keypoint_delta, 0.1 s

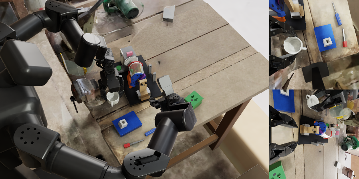R 111 1109 681, -25 73 64, 90 -7 43, 50. L -99 1151 708, 5 99 -16, -96 0 -26, 60. Camera 1211, 0 84 55, 100 0 0

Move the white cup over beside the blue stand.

R500500500496501498504500502 L482488474541499511462499489
